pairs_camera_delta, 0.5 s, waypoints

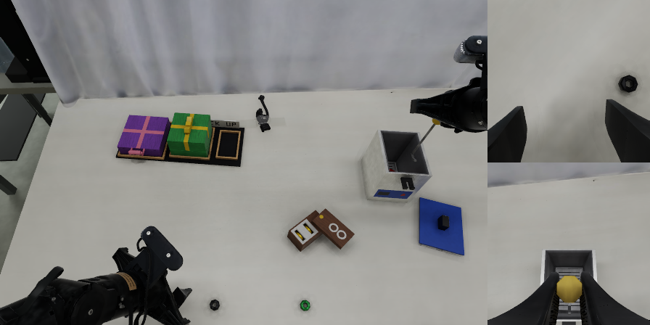R 331 -85 520, 7 -11 99, 100 8 -6, 14. L -124 209 560, 32 21 92, 73 57 -38, 54. Camera 655, 0 -56 -83

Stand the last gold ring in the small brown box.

R: position x=-8 y=+98 z=+14 rotation rx=-0.1 ry=-0.2 rz=-0.2 grip=-14 | L: position x=+0 y=+0 z=+0 grip=+1
